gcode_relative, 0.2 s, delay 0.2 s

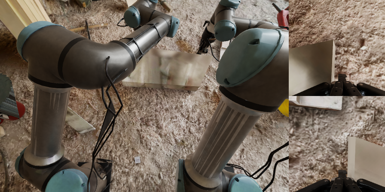R 681 -268 43, -5 10 -99, -99 14 7, 0. L 736 108 47, -3 26 -96, 99 -12 -6, 0. Camera 95 31 764, 39 2 -92, 3 -100 -1

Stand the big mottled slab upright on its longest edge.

T1 G91 G1 X-3.2 Y0.9 Z0.4 A0.0 B0.0 C0.0 S0.0
T2 G91 G1 X-3.2 Y0.1 Z0.5 A0.0 B0.0 C0.0 S0.3
